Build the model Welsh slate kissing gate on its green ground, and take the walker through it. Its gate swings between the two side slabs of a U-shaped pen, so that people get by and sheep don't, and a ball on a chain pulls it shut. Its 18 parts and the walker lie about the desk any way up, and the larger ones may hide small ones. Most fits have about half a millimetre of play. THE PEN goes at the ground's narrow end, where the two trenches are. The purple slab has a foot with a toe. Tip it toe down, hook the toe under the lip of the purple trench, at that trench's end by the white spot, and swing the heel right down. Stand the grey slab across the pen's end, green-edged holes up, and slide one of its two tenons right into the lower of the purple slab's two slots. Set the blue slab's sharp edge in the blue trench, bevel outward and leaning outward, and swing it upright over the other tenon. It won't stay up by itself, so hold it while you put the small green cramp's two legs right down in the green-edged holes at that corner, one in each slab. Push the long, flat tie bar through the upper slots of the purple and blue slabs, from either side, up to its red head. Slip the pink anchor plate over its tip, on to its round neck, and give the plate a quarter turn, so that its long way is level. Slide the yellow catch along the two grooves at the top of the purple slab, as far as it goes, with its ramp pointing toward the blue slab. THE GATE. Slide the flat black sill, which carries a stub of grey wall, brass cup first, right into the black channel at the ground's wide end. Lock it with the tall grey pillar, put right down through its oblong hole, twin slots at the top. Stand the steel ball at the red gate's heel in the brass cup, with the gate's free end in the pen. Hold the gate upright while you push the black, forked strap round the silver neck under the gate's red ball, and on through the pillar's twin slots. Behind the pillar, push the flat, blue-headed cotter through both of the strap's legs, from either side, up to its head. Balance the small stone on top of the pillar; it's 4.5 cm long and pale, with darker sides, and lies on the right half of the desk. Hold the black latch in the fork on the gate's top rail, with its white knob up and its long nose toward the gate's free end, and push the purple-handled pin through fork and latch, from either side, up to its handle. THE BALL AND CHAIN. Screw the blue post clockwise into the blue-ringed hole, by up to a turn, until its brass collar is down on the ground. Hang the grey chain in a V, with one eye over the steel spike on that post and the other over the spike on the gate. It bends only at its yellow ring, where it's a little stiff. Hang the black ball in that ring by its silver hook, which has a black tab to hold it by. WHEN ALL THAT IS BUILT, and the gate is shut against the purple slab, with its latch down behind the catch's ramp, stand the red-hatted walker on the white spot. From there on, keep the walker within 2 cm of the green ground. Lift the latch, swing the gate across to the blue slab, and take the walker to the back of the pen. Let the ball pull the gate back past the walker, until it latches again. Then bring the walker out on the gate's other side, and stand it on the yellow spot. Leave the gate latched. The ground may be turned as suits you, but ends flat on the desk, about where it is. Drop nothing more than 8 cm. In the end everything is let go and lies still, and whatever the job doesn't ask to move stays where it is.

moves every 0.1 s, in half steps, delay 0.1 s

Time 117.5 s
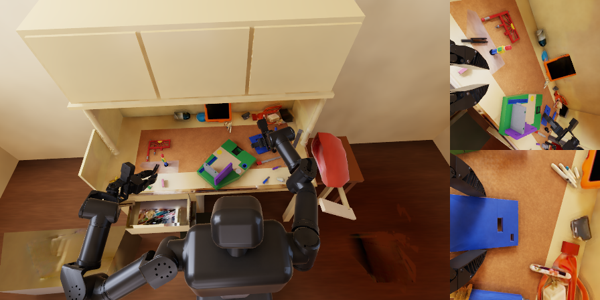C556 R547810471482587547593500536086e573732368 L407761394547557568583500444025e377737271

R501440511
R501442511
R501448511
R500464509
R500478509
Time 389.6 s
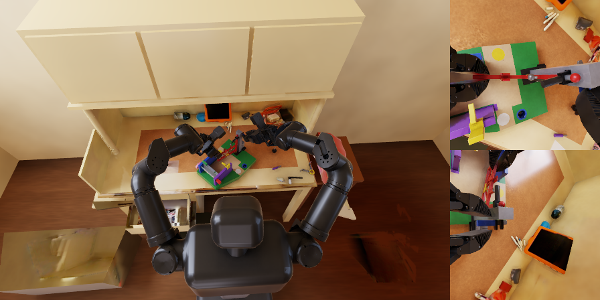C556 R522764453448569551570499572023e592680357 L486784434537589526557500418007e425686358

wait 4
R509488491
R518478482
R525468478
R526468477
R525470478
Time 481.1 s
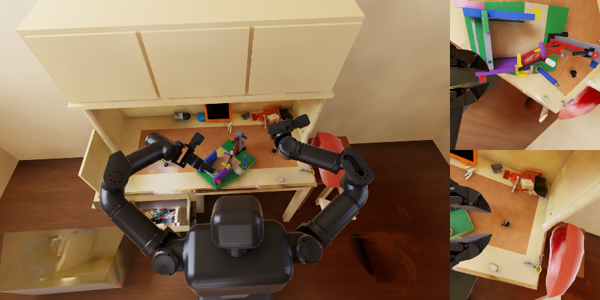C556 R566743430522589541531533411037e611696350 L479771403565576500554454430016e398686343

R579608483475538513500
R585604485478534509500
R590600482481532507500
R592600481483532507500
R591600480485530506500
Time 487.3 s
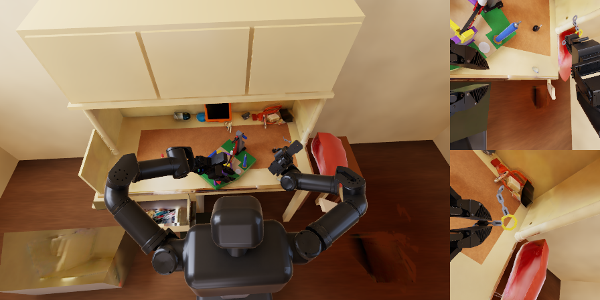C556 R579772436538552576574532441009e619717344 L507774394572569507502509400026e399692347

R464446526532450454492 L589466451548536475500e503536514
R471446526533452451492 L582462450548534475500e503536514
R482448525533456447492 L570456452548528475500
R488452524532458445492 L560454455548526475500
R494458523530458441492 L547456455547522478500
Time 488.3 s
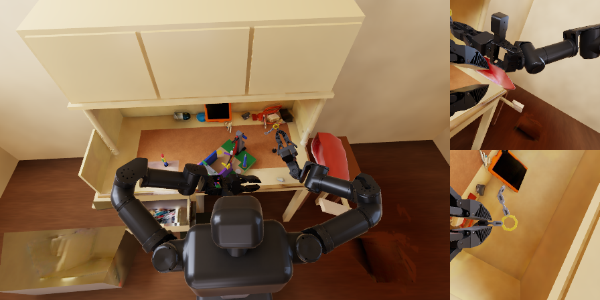C556 R565747447472490596583447519009e626711333 L534755376595526516483589458026e401700350

R508500511519468429492 L484516495550500501500e490512494
R508504511518468430492 L480528501546496505500
R503512505516464431492 L476544510542494512500
R499514503514464432492 L473558517540492515500
R492524497511462431492 L467576528540490520500
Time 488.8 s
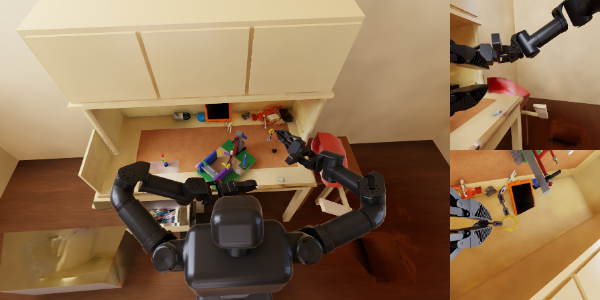C556 R565749448439504579526407525009e626706332 L530760378594520529479598500026e401702351

R486528491510460432492 L464592535538488525500
R481536481508456433492 L485584535525490521500
R474540473506454434492 L507568535513492516500e540534529
R472546463502452436492e464468539 L532542531506496508500
R470548455501450436492e459468542 L547524525
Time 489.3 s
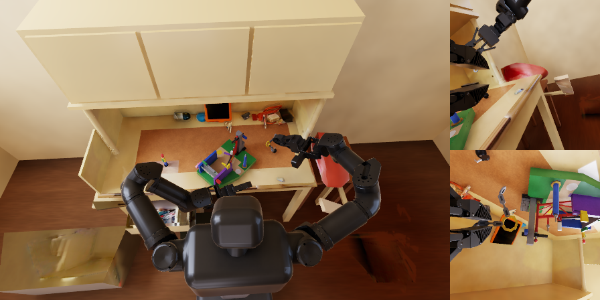C556 R560758443426538556465408517009e621698339 L526777386587526541463591521026e408706356

R472550447501448441492 L551514525
R470552439499444442492 L551514525
R482552435497444443492 L551514523
R489550431497442443492 L552516522
R501548432498444445492 L551516525
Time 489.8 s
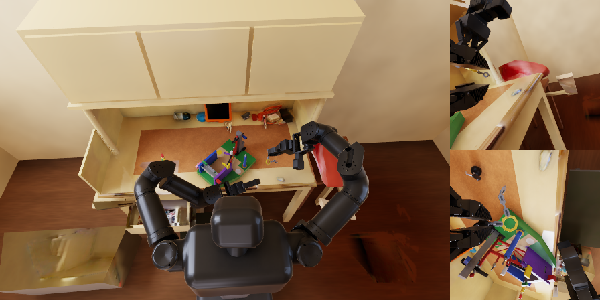C556 R554773426443580518418445483009e607688350 L539782393587526542462590522026e420713362

R504546435497444447492 L553516524
R508542451497456459492 L548514522
R507536465498468470492 L544512520e527534504
R506522481499484485492 L527508513e510526502
R500510491497494495492 L511502503
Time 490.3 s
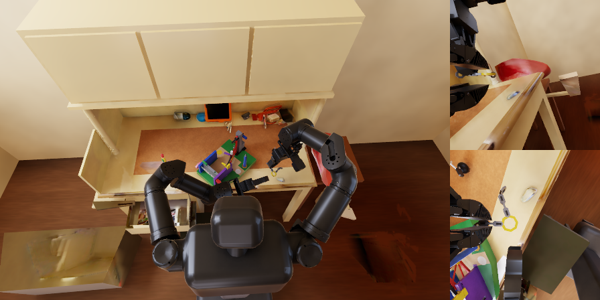C556 R555783415472596500416476451009e596682356 L550786398587526542462590521026e429719365

R501504497
R502504499
R502504499
R502502499
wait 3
L515504508
L531508516
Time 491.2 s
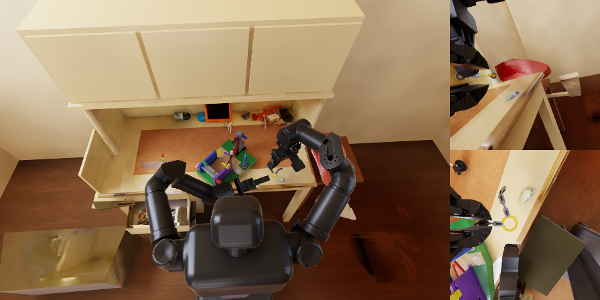C556 R555784414474596499417477450010e594682357 L551786399587526542462590522026e430720365

L533510519
L527510517
L522508516e508528498
L521506514e504532495
L519508515
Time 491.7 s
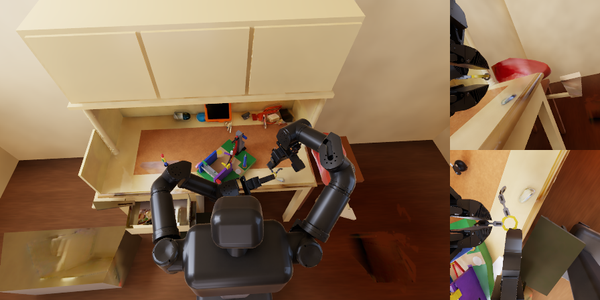C556 R555784414474597499417477450010e594682357 L559788402587526541462590522026e435724365

L519508515
L511504508
L502502504e496510497
Le494508497
L497500504
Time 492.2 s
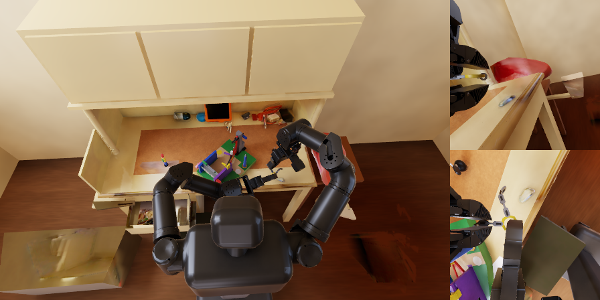C556 R555784414474597499417477450010e594682357 L562789403587526541463590522026e437728365

L498500505
L497500506
hold
hold
hold
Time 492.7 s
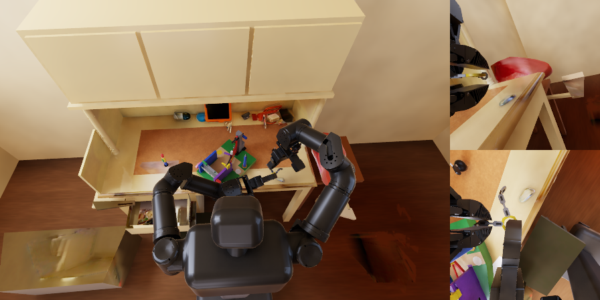C556 R555784414474597499417477450010e594682357 L561789404587526542462590521026e436728365

hold
L500500500501500502474
L500500500501500502474
L500500500500500500481
hold
hold
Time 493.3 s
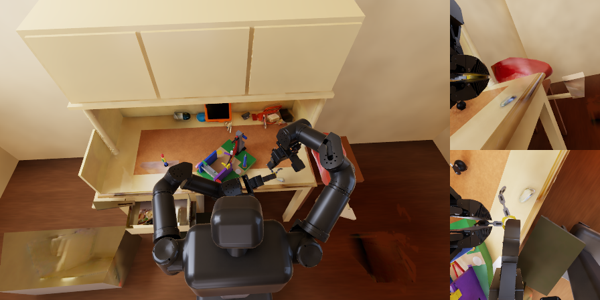C556 R555784414474597499417477450010e594682357 L562788404587526542462590522004e436728365

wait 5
R500500500500500500514
R500500500500500500514
R500500500502500499512
R500500500502500499505 L502494499
L502494499
L502496499
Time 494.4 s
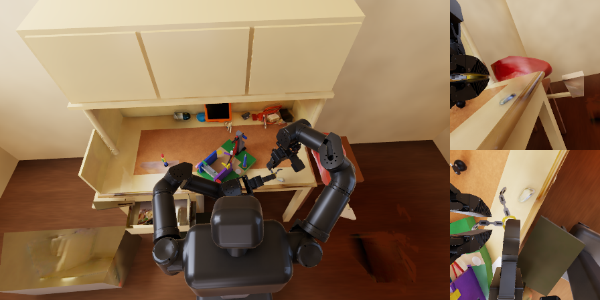C556 R555784414474597499417477450022e595682356 L561790404587527542462590521004e436728365

L502496499
L502496499
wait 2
R506478499
R513454500
R517438502
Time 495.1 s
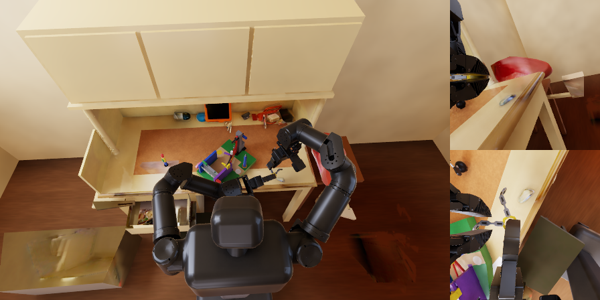C556 R556781413474597499417477450022e595681356 L561789404587527542462590521004e436728365

R516436505
R516436505
R515436503
R515434503
R515434503
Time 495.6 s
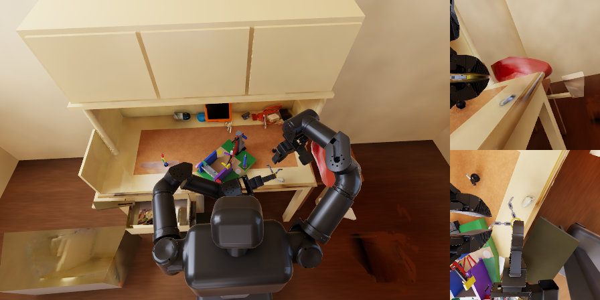C556 R561766413474597499416477450022e595675352 L561789404587527542462590521004e436728365

R515436503
R515436503
R515434503
R513434504
R513440502
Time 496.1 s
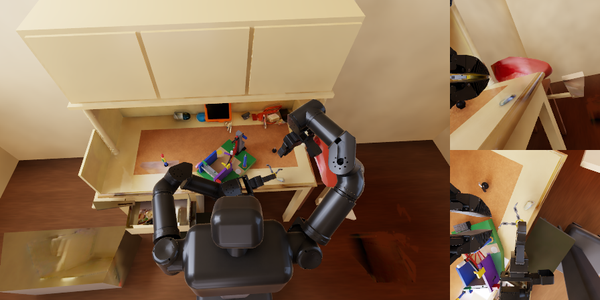C556 R565752413474597499417477450022e594670348 L561789404587527542462590521004e436728365

R511446503e476468485
R505468502e479476491
R508488503
hold
hold
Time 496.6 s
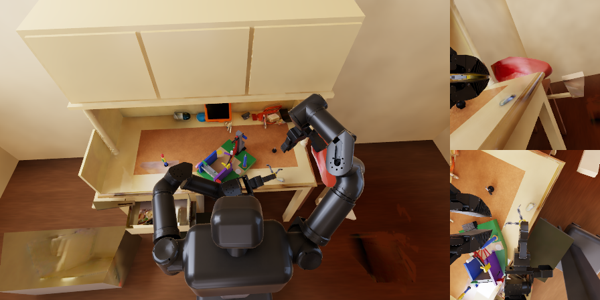C556 R567742414474597500417478450022e591664346 L561789404587527542462590521004e436728365

hold
R494484501504508507508
R488468502507516514508
R489468508510524515506
R486480512510526515500e517486473
R494488514509528513500e512486476 Le488520495
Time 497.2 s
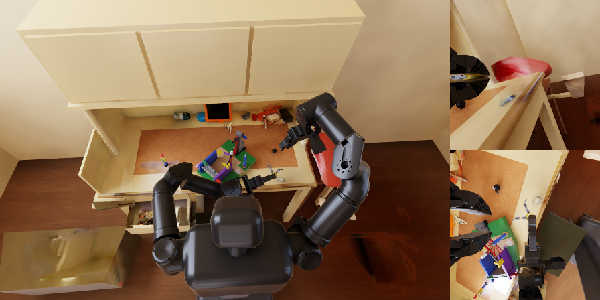C556 R563737415466594508413472459029e595663343 L561789404587527542462590521004e436728365

R502492517507528510500 Le486524494
R504492516503528510500 L498504501
R507494517500528509500
R512494519500530509500
R513494520499530507500
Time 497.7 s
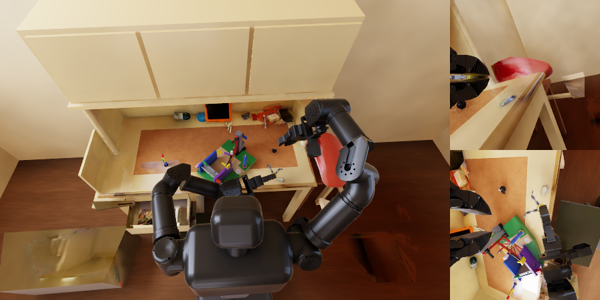C556 R563735419460589521409464481029e597661338 L561789404587526542462590521004e435730364

R522496520495534507500 Le489522492
R529496521491538509500 Le486524491
R542500521487544509500
R550502517480548510500
R558510508472548510500
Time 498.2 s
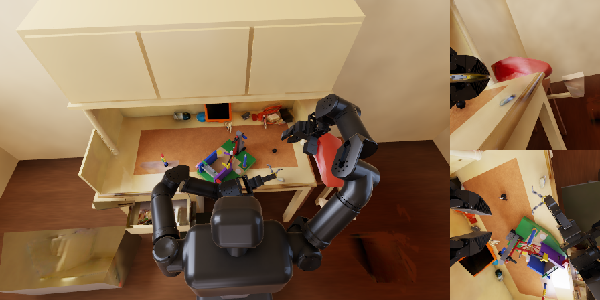C556 R568733424459587528412454515029e595660339 L561789404587527542462590521004e434733363

R567516503467546510500
R571524497463542510500e514548540 L494486501514502510496
R570528488459540512500e537560532 L487474505529506521496e487472505
R561532479457532518500 L488470506532508522496e489468506
R553532477457526518500 L489480508528506519496
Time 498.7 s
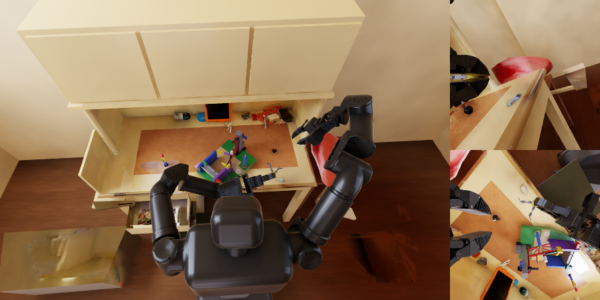C556 R581735424457589516432456559029e596669346 L560786404585529543455583533004e433729364

R543538478461520516500 L494488505528506519496
R527538482468514517500e547562503 L496492505525506518496
R495540491483506511500e528540501 L497492504524504517496
R475544500493502508500 L497492506524504517496e503488501
R468542499 L497494504523506517496e500492500
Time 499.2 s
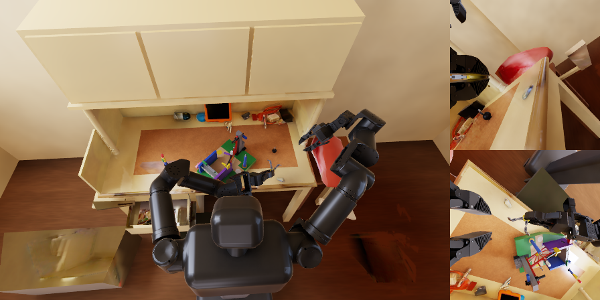C556 R588744419448585500446467577029e605682349 L558783406582532547445564553004e434722366

R471546497 L496494509522504516496
R471544497 L496490513531506520496
R473546496 L496492513539508527496
R472548494e497502504 L495490521553510536496e522462504
R470550495e499504503 L494490523563512544496e527460504
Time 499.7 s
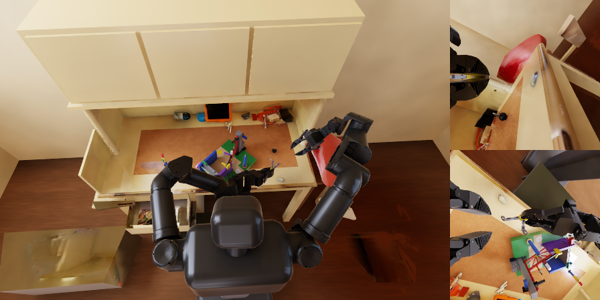C556 R581755419447585499446467578029e602683352 L558781408579534551439535571004e438715366

R463546499 L494498528564512545496
R465548498 L498498526563514544496
R467546497 L500510525550510535497e531488499
R471544497 L503518523538506525496e519514501
R483526498 L503514514517502511497
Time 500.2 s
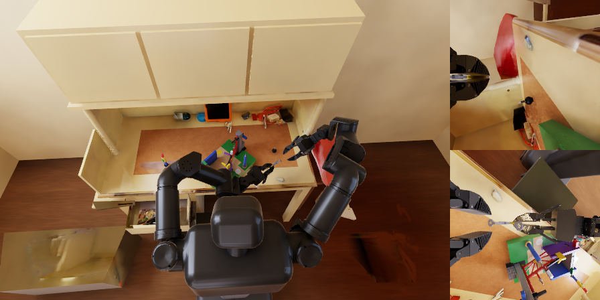C556 R573767419447585499446467578029e600684354 L557781415573532561445474579004e446707367

R494510497 L504506503505502504496
hold
hold
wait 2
R487516500
R478530500
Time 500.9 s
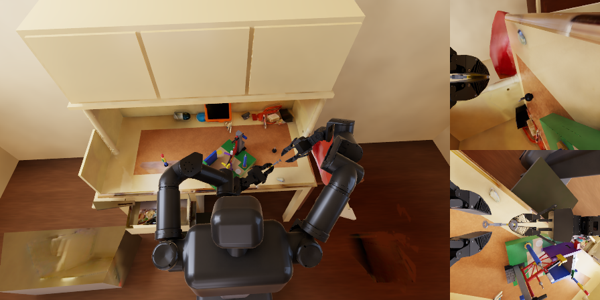C556 R572769419447585499446467578029e599684355 L557783416572532562447468578004e447709367

R477536499
R481532499
R483526498
R485522497
R486520498
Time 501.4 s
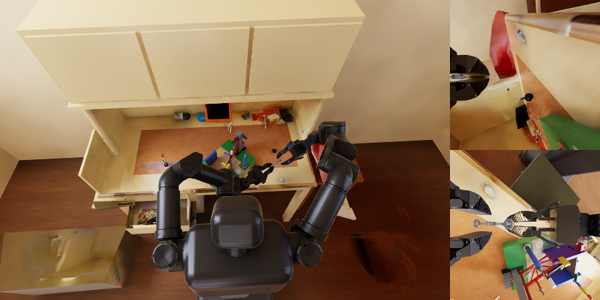C556 R567777419447585499446467578029e597686357 L557783416572532562447468578004e447709367

R486522498
R490514498
R496506497
Re509504495
hold
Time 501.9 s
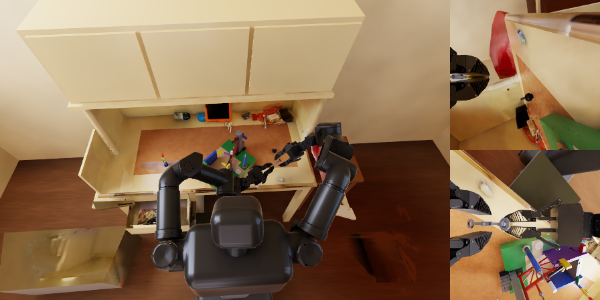C556 R565780419447585499446468578029e596687358 L557783416572532562447468578004e447709367

hold
hold
hold
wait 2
R501500502500500500472
R501500502500500500472
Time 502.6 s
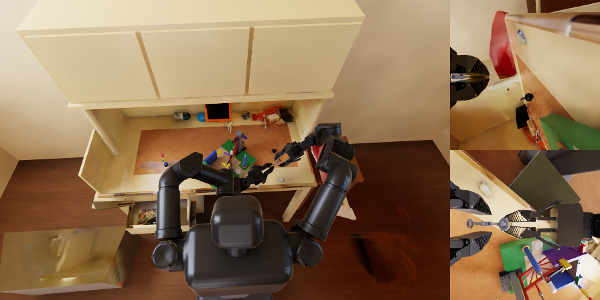C556 R565780419447585498446467578025e597687358 L557783416572532562447468578004e447709367

R501500502500500500479
R500502500500500500495
R500502500500500500495
R502502499500500500495
R502500499
R502500499
R500500500
hold
L500498500500500500514
L500498500500500500514
L500500500500500500512
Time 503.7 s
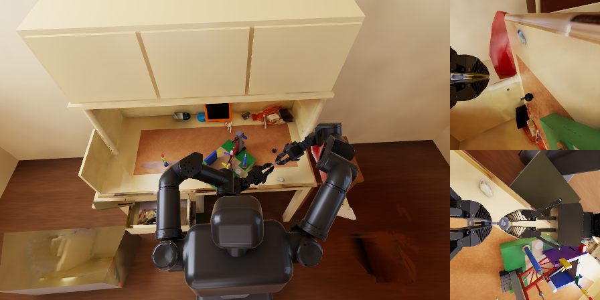C556 R565780419447585499446467578007e597687358 L557783416572532562447468578008e447709367

L500500500500500500505
hold
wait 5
L483492484
L465484468
L454480463e437496497
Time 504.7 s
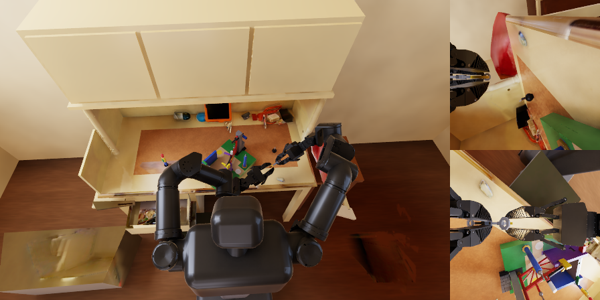C556 R565780419447585499446467578007e597687358 L555782414572532562447468578016e445708367

L453482461e430504496
L454480459
L458480454
L454480459
L452482460e443492487
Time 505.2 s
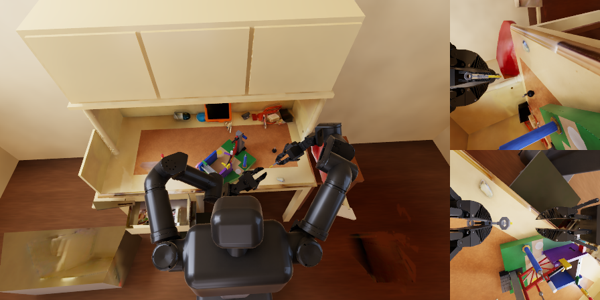C556 R565780419447585499446467578007e597687358 L544777404572531562447468578016e431705365

L452480460e442494483
L455478461
L455478458
L452482460
L456484462
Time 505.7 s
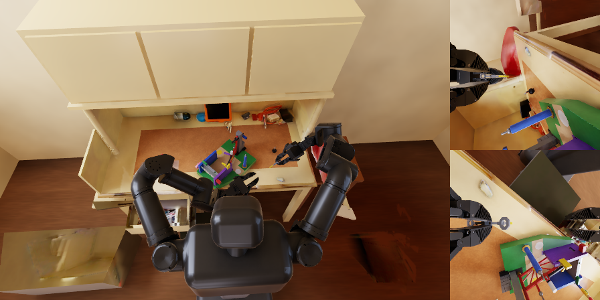C556 R565780419447585499446467578007e597687358 L533772395572531562447468579016e419702361

L457484466
L474492480
L490498494
hold
hold
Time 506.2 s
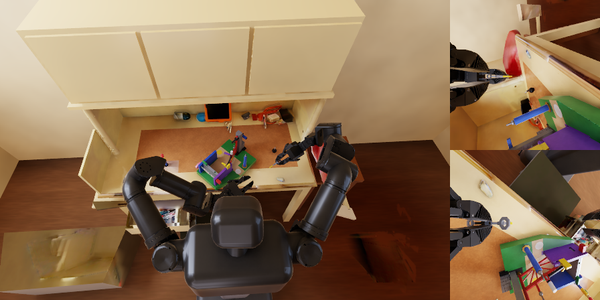C556 R565780419447585499446467578007e597687357 L526769388572532561447468579016e412698357

R498478501502498499495 L493492499511502508500
R496454502504494500495 L486482498524504515500
R488440506510488497495 L487482500533506524500
R482440509512484496495 L486488503537508528500
R474440511513480495495 L487490505544510533500
R474442511515480494494 L484494508548510536500
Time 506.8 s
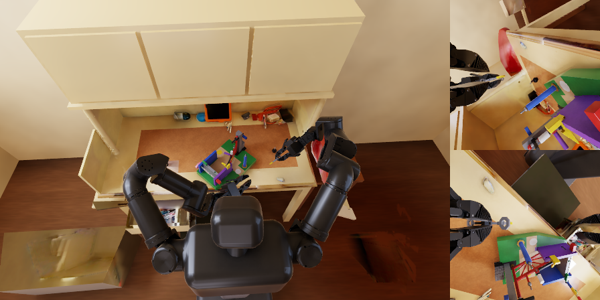C556 R563769420449586499439465570007e595681356 L523766389570528566459440569016e417691357

R468442512518478495494e494474489 L486496507555512541500
R466444513520476494494e494478489 L483500511562514545500
R464446517521476496494 L488506511560514545500e563488512
R459446517521474493494 L487510514559512544500e558508515
R456450516523470492494 L496516509544512533500
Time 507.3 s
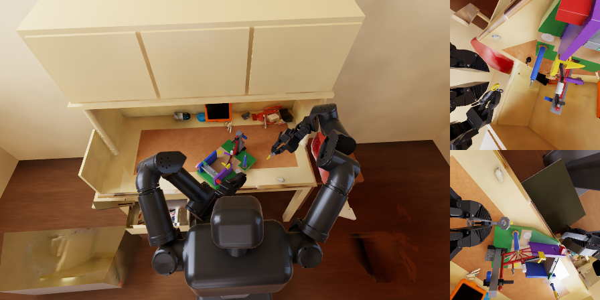C556 R556756422454589502424460550007e592676354 L518765393568518571494405529016e431683359

R452452516523468492494 L502524508531508525500
R450458517524468494494 L500518509518502513500e503536514
R447460519526466493494 L501510502505502504500e472538510
R444466518528464492494
R439470518528462492494e487498505
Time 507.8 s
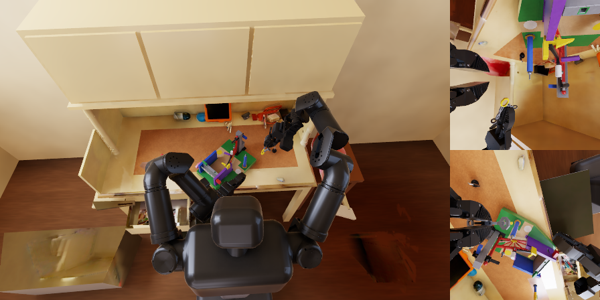C556 R545747426460591509410459517007e585672355 L518768394569514571510401510016e436689362

R438480519528462492494e489502506 Le472526503
R433488519528460492494 Le466532504
R433498515528460492494
R430506514528460492494
R436518511525462492495
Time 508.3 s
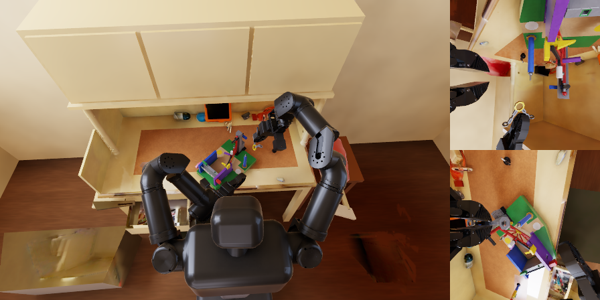C556 R532745432465592519408469476007e581671356 L518768394569514571510401511016e432692362

R438524510523462492494 Le471528501
R446530505520468494494 Le469532501
R454532503518472495494
R463532503513478495494
R468532503512480496494
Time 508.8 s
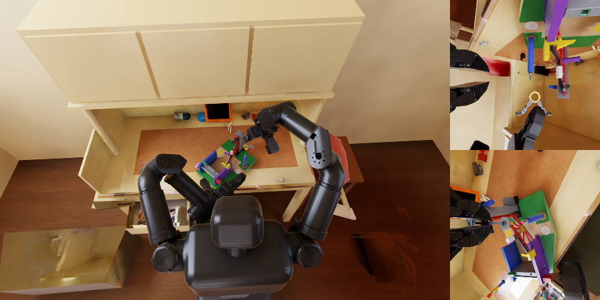C556 R520751435465589527417483447007e580673358 L518768394569514571510401510016e429695363

R472532503512482496494 Le480522501
R473534500509484495494 Le479524499
R478530500507488496494
R481528499505490497494
R486526498504492500494
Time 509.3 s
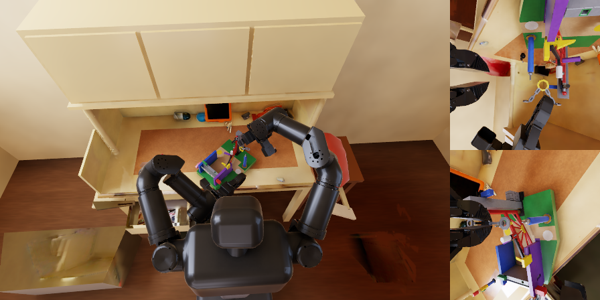C556 R514758437464588531424492435007e579675359 L518768394569514571510401510016e426697363

R487526500504492500494e505518509
R491524500502494499494 Le487518500
R493524499502496499494 Le486518498
R493522499
R495522498
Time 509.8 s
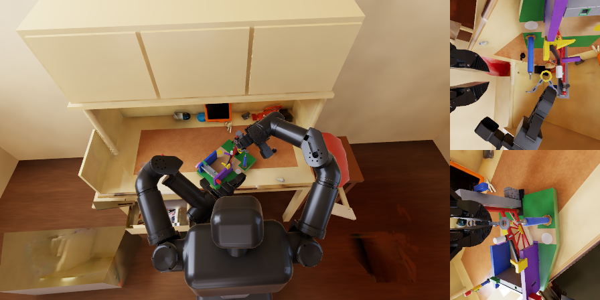C556 R512764437464588532428495431007e579678361 L518768394569514571510401510016e425699362

R499520498
R500520500
R502520499
R502520499
R502514499 Le491512500
